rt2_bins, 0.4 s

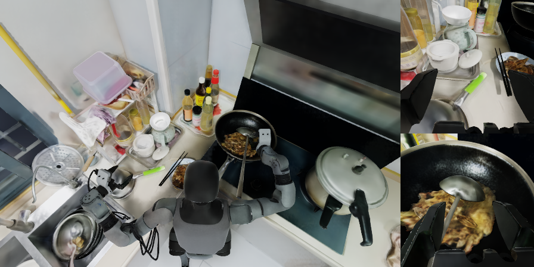R 363 -241 202, 86 11 -50, 11 -99 -3, 53. L 146 354 186, 86 -43 -26, -43 -90 6, 82. Camera -176 17 999, 56 2 -83, 7 -100 3

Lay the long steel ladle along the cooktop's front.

0 134 150 122 119 167 140 87 128 128 128 128 128 128 0
